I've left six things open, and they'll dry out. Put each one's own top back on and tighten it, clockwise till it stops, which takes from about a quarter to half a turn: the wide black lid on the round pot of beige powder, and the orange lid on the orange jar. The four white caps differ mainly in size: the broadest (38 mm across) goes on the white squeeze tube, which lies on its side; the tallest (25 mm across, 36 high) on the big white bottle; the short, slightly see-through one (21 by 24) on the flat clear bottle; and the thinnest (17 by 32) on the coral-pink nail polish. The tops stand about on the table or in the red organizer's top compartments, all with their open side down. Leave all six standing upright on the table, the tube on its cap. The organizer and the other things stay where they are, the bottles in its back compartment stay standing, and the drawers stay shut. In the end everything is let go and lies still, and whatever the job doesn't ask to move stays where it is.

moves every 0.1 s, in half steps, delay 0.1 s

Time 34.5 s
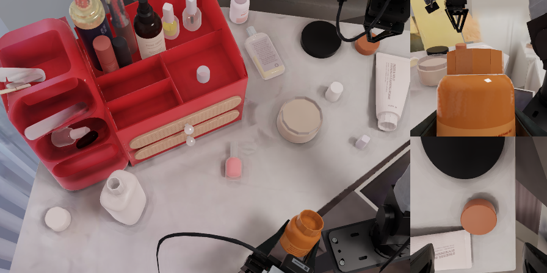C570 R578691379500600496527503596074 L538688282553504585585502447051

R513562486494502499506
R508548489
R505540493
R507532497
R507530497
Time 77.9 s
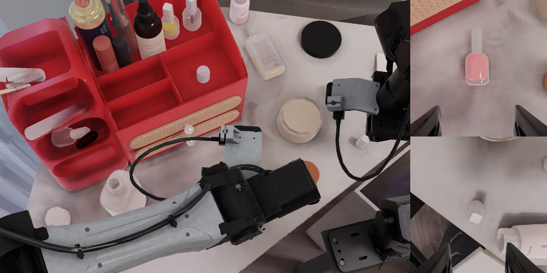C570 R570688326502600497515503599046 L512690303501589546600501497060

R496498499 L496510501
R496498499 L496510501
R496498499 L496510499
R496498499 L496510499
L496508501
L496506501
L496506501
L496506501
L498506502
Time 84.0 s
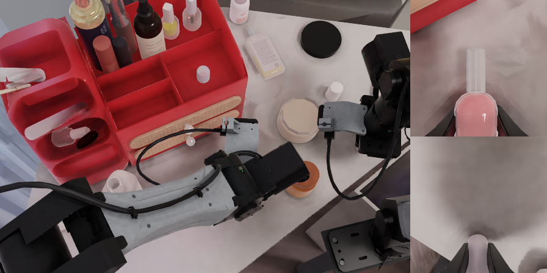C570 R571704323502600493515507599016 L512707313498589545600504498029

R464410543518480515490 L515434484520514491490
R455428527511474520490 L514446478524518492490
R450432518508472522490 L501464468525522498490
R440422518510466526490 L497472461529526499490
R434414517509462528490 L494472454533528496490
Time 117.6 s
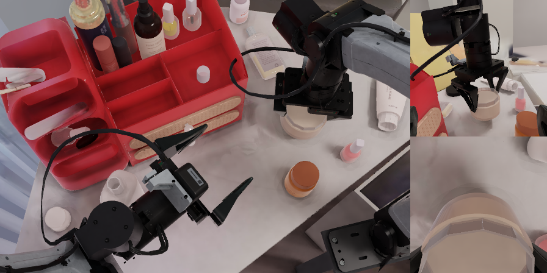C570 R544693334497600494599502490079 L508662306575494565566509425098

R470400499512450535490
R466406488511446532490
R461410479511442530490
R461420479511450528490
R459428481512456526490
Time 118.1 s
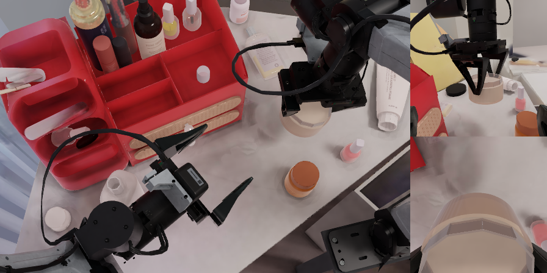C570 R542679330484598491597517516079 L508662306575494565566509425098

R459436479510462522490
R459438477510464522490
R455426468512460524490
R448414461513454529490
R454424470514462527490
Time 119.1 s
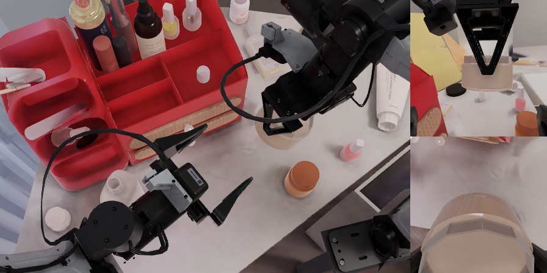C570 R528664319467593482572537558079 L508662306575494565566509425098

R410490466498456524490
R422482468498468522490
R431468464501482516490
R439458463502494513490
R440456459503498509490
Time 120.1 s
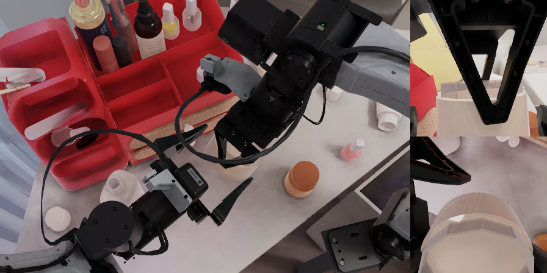C570 R510663308465590472557544570079 L508662306575494565566509425098

R471472489505504505490
R473472491505502505490
R475472492507502507490
R483476495505500507490
R492480499505500505490
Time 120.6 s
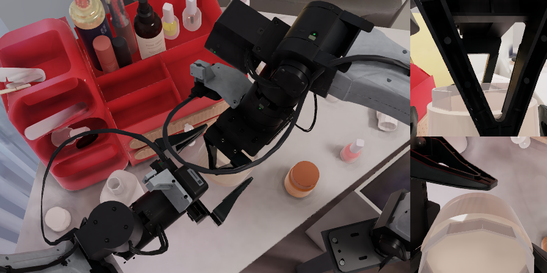C570 R508662306466590473558543569079 L508662306575494565566509425098

R494480499505500505490
R494480499505498505490
R494480499503498505490
R494480499503498505490
R494480499503500505490
R492480497503498505490
R492480497503498505490
R494480499503500505490
R494480499503500505490
R494480499503500505490
R494480497503498505490
R494480497503498505490
R494480499503500505490
R494486499 L504504501
R498492500502500502490 L506510501
R500498500 L510514502
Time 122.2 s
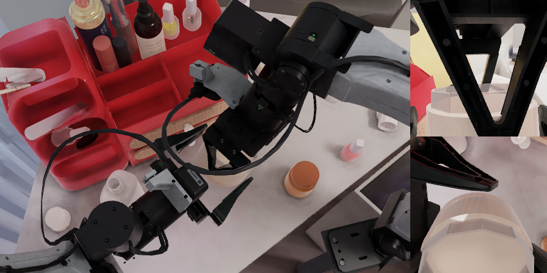C570 R508662306466590473559543569079 L508661306575493565566509425098

R500500500500500500490 L512524502
L510524500
L508516499
L507514497
L507514497
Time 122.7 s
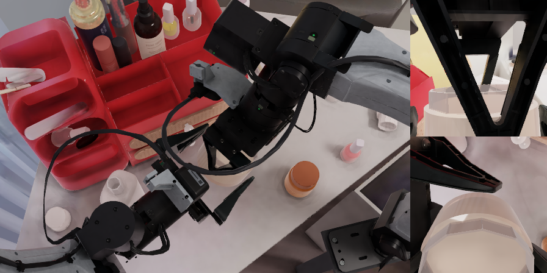C570 R508662306466590473559543569079 L508662306575493565566509425098

L506514499
L506514499
L506514499
L506514499
L506514499
L506514499
L504512499
L502506500
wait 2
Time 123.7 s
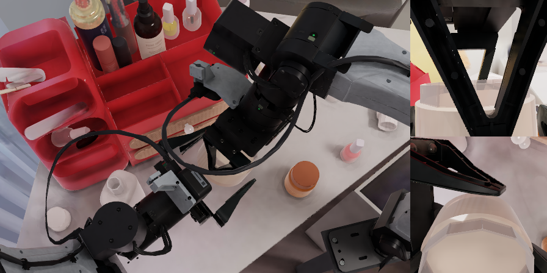C570 R508662306466590473559543569079 L509664306576494565565509425098

hold
L500502500500498500460
L502502500500498500460
L500502502498498502460
L500502502498500502460
L500500502500500500460
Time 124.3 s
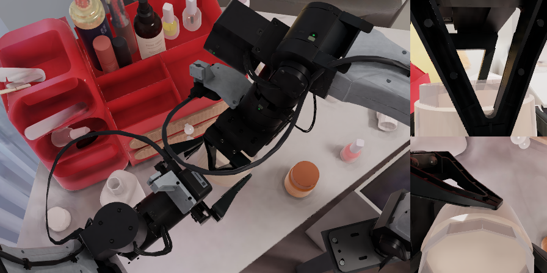C570 R508662306466590474558543569079 L509664305576494565565509425079

R500500500500500500521
R500500500500500500521
R500500500500500500518
hold
hold
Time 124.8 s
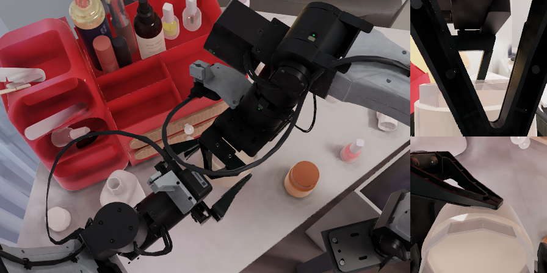C570 R508662306466590474559542569098 L509664305576494565565509425079

hold
R509472510
R515444519502498502500
R508444522503498507500
R513452543512490510500
R531466554515484507500
R526472549515482507500
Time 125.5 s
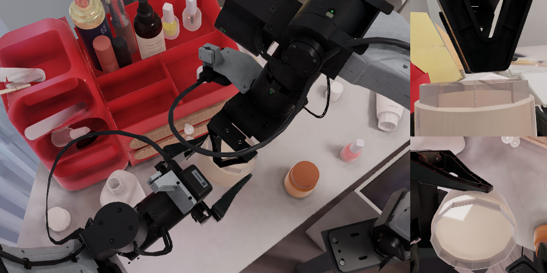C570 R512655309467591474560542569098 L509664306576494565565509425079

R531484554519476505500
R540494562524470504500
R547498571526468502500
R548506575528462501500
R548512577529458499500
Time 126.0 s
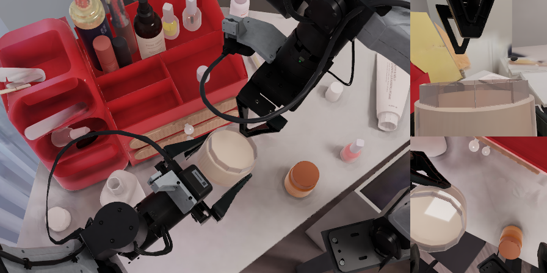C570 R520654320467592479551536578098 L509664306576494565565509425079

R545514569527460498500
R545520567525458498500
R545526567523456498500
R542530562519458497500
R542538562519456495500
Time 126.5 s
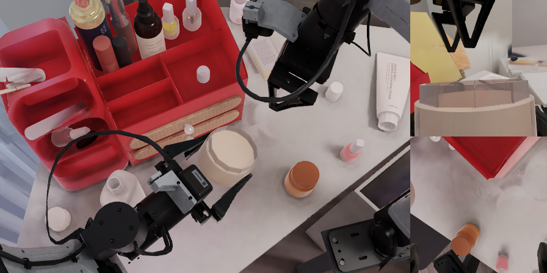C570 R529659335472595485533524591098 L509664306576494565565509425079

R546542563517454495500
R543542554513458494500
R545546554512456492500
R545548558514454492500
R542542552513458494500
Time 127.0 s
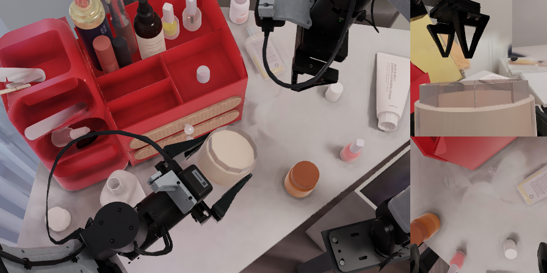C570 R536665345477596488514516598098 L509664306576494565565509425079

R541542556514456492500
R540544560514454490500
R537540555512460490500
R539538559512458490500
R541536566514456490500
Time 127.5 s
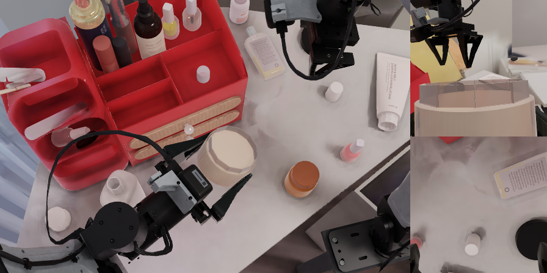C570 R542674356483598489492510599098 L509664306576494565565509425079

R534528563514462490500
R538530563512460488500
R539530570515456486500
R536526561514464488500
R538528561511460486500
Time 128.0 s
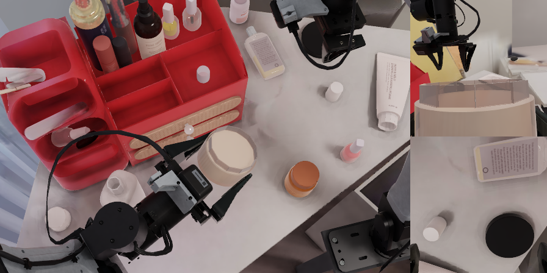C570 R548683368492599493468504595098 L509664306576494565565509425079

R538526563511460486500
R537524559510464488500
R536522551508468487500
R531516546508470487500
R527514545508474489500
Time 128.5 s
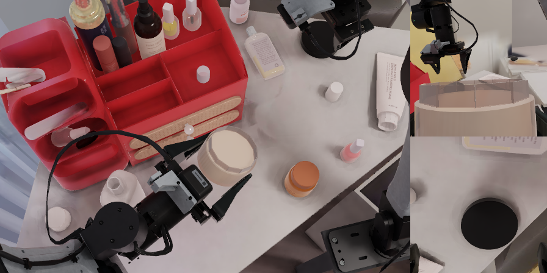C570 R553688376499600496451503587098 L509664306576494565565509425079

R526514539506478489500
R525510535506480491500
R523508532506484491500
R520504526505488493500
R511502516503492496500
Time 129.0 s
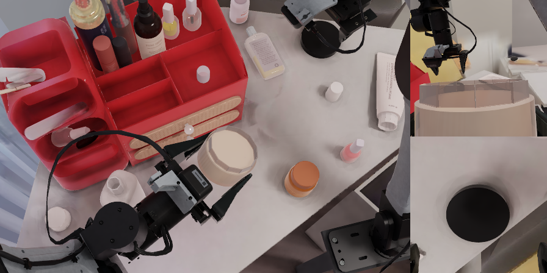C570 R555690380503600498442503582098 L509664306576494565565509425079

R505502507500494500500
R499502504500496502500
R498502502
hold
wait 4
R507524497496498501500
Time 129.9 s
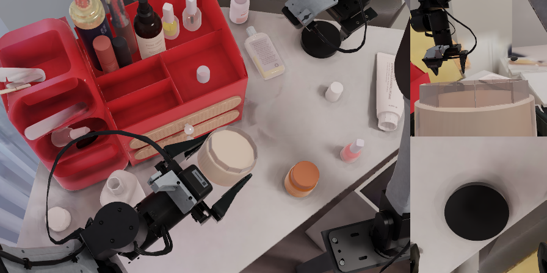C570 R555690380503600498441503581098 L509664306576494565565509425079

R511546494494498501500
R515566486492500501500
R515574482488502498500
R513560482490502498500
R509550485492502499500
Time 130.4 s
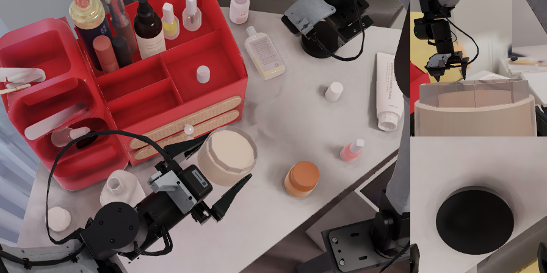C570 R556698381503600499440503580098 L509664306576494565565509425079

R508542487494502499500
R508540487492502499500
R509538485492502499500
R508534487492502499500
R508532487494502499500
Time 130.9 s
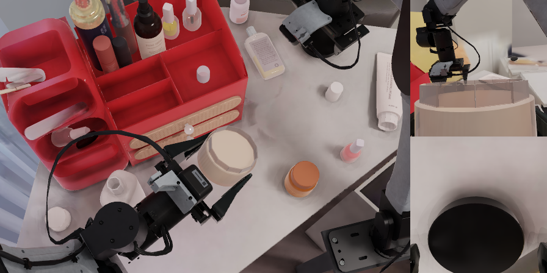C570 R556704381503600498440504580098 L509664306576494565565509425079

R507526493496502499500
R506520499498502500500
R506516499
R507514495
R507514493
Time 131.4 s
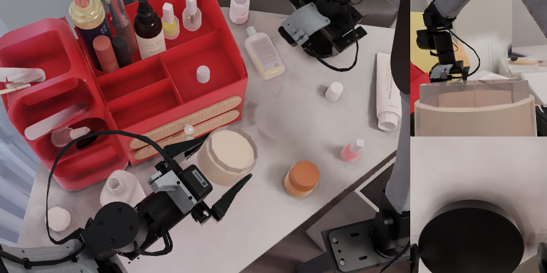C570 R556706381503600499440502580098 L509664306576494565565509425079

R507512493
R507512493
R507512493
R507512493
R507512493
R507512493
R507512493
R507512493
R507508493
R505504495
R503502496
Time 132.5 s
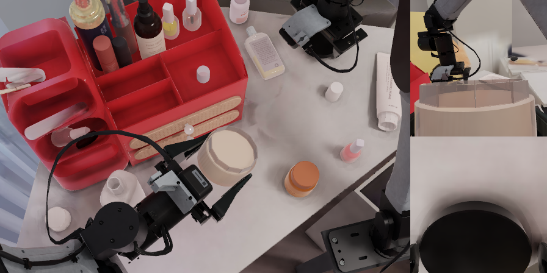C570 R556708381503600498441504580098 L509664306576494565565509425079

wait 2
R500502498
R500502498
R500502498500500500460
R500502498500500500460
R500500498500500502460
R500500500500500502460
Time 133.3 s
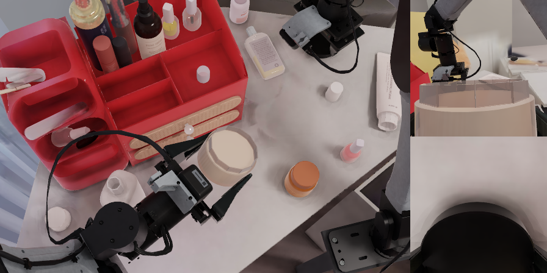C570 R556708381503600498441504581079 L509664306576494565565509425079

R500500500500500500460
R492454499504498503490
R484408499505498505490
R472398483505498509490
R456398484514498513490
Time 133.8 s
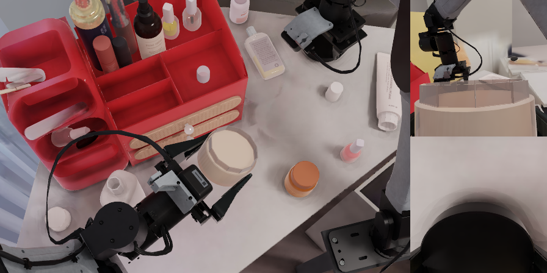C570 R557705377504600492441509580079 L509664306576494565565509425079

R450408469512500514490
R444422450506500515490
R438420422499496518490
R435406408499494520490
R434388401502486523490
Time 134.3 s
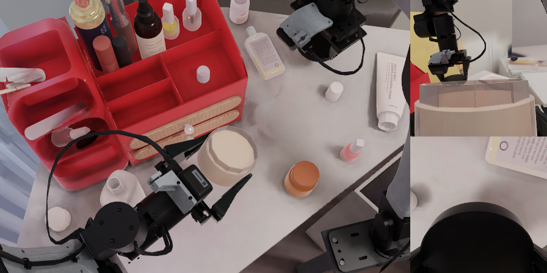C570 R550692368497600492439504579079 L509664306576494565565509425079

R436380402506480525490
R442380401506474525490
R446382399506470525490
R446382399507468528490
R442378403511470528490
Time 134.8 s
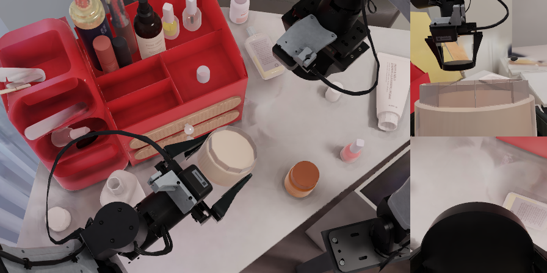C570 R541672348486599490429497570079 L509664306576494565565509425079

R431380403513472531490
R424382402513472533490
R426406408509474530490
R429426417503476527490
R434442422500478522490
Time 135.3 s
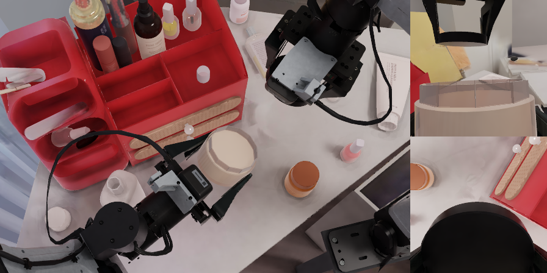C570 R528654328474596488416483551079 L509664306576494565565509425079

R451452441499486518490
R454452439499484520490
R448450434501482520490
R442448423500476522490
R454452439501482520490
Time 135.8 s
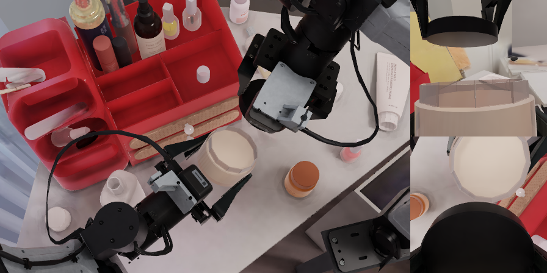C570 R519651317471594481411480540079 L509664306576494565565509425079

R466470450499490516490
R473486457500494514490
R479498458498494510490
R489504458495496505490
R490504464495496505490
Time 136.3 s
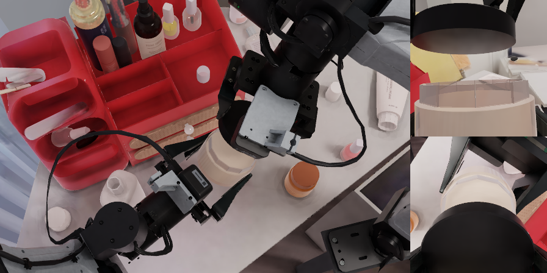C570 R512652310468592477408476532079 L509664306576494565565509425079

R492498466495498505490
R493494468497498506490
R493492470497498508490
R497488481501500506490
R499484492503500505490
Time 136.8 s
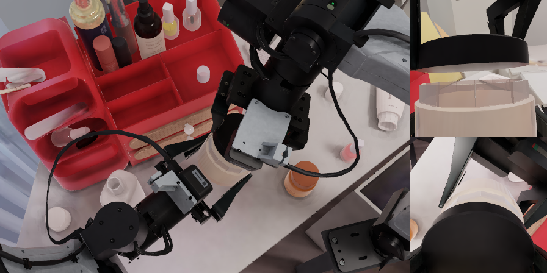C570 R511655307469592475408477531079 L509664306576494565565509425079

R501482496505500505490
R501480496505500505490
R501480496505500505490
R499480494505500505490
R499480494505500505490
R501480496505500505490
R501480496505500505490
R499480496505500505490
R499480494505500505490
R501480496505500505490
R501480496505500505490
R501480496505500505490
R499480494505500505490
R499480494505500505490
R497488493507498505490
R495492493509494506490
R493498491509492506490
R496502487507490505490
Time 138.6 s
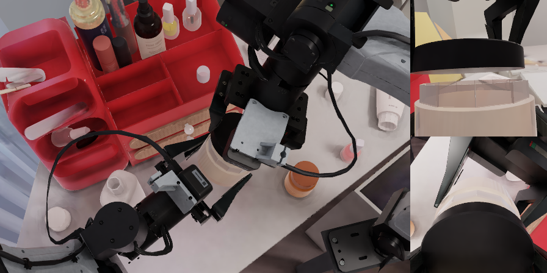C570 R510656308468592476408476530079 L509664306576494565565509425079

R496504485509488506490
R496502485509488506490
R500498486508490503490 L500496498
R502496490506494503490 L500494498
R501496494506496503490 L500496498
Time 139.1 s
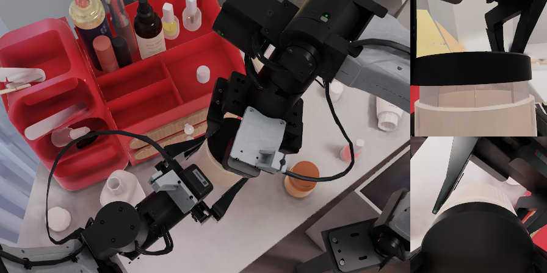C570 R509657306468592476407474526079 L509665306575495566566509425079

R501494494506496503490 L500494498
R501492494506496503490 L500496498
R503492494506496501490 L500496498
R503492494506496501490 L500496498
R503492496506498501490 L501496496
R503492496506498501490 L503496496
R503492494506498501490 L500496498
R503492494506498501490 L500496498
R503492496506498501490 L501496496
R503492494506498501490 L503496496
R499498494506496503490 L500496498
R497504493506496503490 L500496498
R497508493506496503490 L500496498
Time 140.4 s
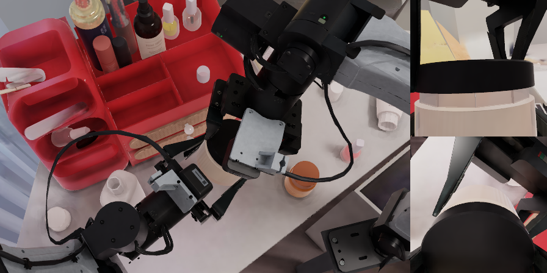C570 R509658306467591476407473525079 L509665306575495566566509425079

R497508491506496503490 L503496496
R497508491506496503490 L503496496
R497508491504496501490 L503496496
R499506492493522493490 L503494496
R497504491480550486490 L503492496
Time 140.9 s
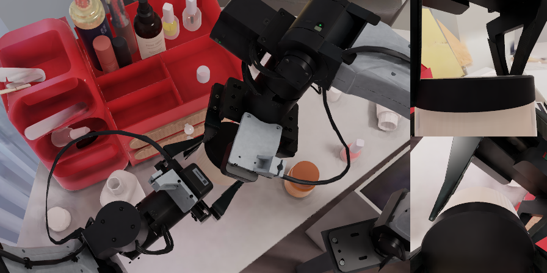C570 R508660306466591476407472525079 L509665306575496566566509426079

R497502491471574481490 L503490496
R497502491466588476490 L503490496
R500500490462596475490 L503488496
R499500492460598473490 L503488496
R499498492460600473490 L503486496
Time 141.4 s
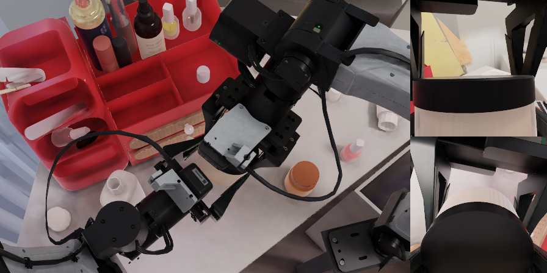C570 R508661307467591475428493569079 L508666306575497566566508426079

R497498491460600473490 L503486496
R497498493460604473490 L503486496
R499498494460606473490 L502486498
R499498496460606473490 L502486498
R499498496460606473490 L502486498
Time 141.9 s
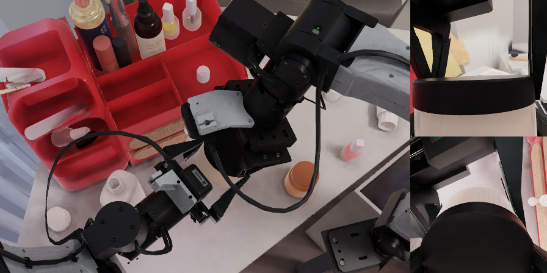C570 R508661306467590473478520596079 L509666306576497565565508425079

R499496496460606473490 L502484498
R498496498460606473490 L504484499
R498496498460606473490 L504482499
R498496498460606473490 L504484501
R498494500469584478490 L502482500507498497490
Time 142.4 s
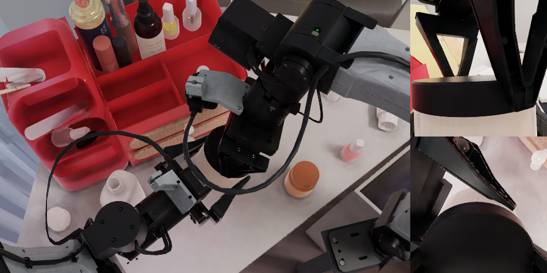C570 R508662306466590472530538587079 L509667305576497564564507424079

R496494499478560486490 L499482504508496499490
R493494503485548491490 L497480508510492502490
R493494507487546492490 L494480511514490502490
R493492507487544494490 L494480511514488502490
R490492509487542494490 L494480511514488502490
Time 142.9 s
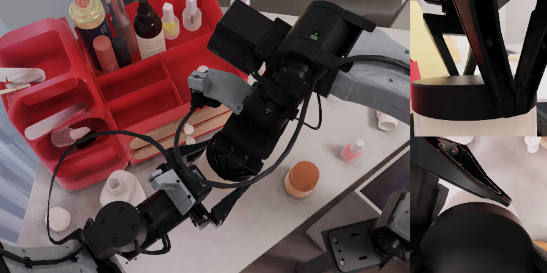C570 R509662305468590472543540581079 L510667304579498561561502421078

R490492509487542494490 L494478513516488503490
R490492509487542494490 L494480513516488503490
R490492509487542496490 L494480511516488503490
R490492509489542496490 L494480513515488505490
R490492509487542494490 L494480513515488505490
R490492509487542496490 L494478513516488503490
R490492509489542496490 L494478513516488503490
R489498506487540494490 L494480513515488505490
R487502504487540492490 L494480513515488505490
R487502504496512499490 L494478513515488505490
R487502504507484507490 L492478513518488503490
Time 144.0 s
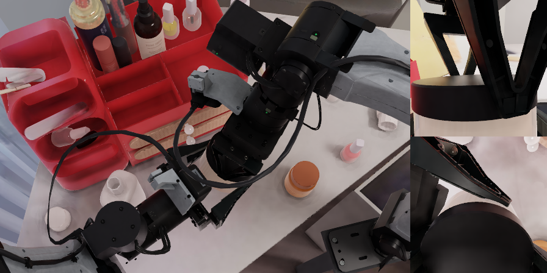C570 R509662305468591472544540581079 L510667304579498561561501421078

R487502506518458515490 L492478513518488503490
R489502502525436520490 L496478510514490502490
R495500495520442516490 L499478504510496500490
R500500490514454511490 L505476497507502495490
R500498490498496500490 L507476493505504493490
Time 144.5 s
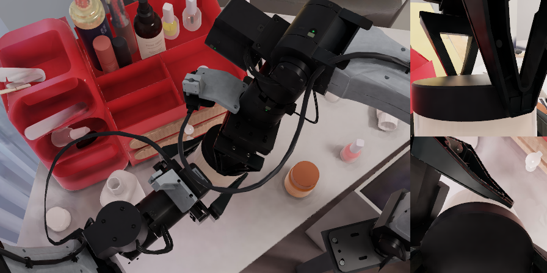C570 R507663307466590474526535590079 L508667307574499568567509427078

R502498488485532491490 L507476493505506493490
R502498488472562483490 L510476491505506493490
R500498490464586476490 L507476493505504493490
R499498492458602473490 L505476497507502495490
R497498493454614470490 L504474499511500498490
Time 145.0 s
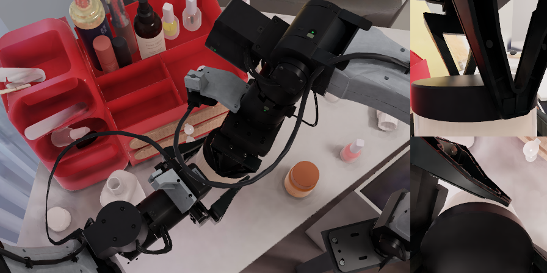C570 R509663306468591473541539583079 L509668305577499564564504423078

R490498500461604477490 L497474508516492501490
R486496508465594482490 L491474515521486506490
R486496512468586486490 L489472518525482508490
R485496514470580487490 L486472522529480509490
R485496514471576489490 L486472522531478511490
